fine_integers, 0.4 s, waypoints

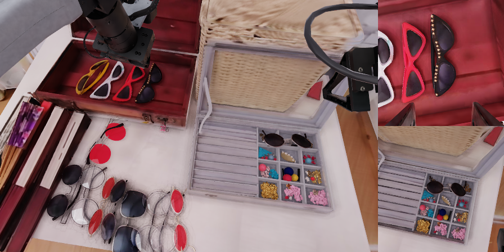R 275 -313 308, 46 5 -89, 10 -100 0, 98. L 466 34 164, 35 -12 -93, -32 -95 0, 46. Camera 72 -54 552, 50 -6 -86, -2 -100 6
27537,-31273,30833,-30241,-1471,-7372,9812,46565,3418,16360,29794,-4908,5804,4611

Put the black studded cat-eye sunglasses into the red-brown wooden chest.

27538,-31272,30837,-30233,-1477,-7398,9820,46632,3419,15979,29822,-4913,5763,4634
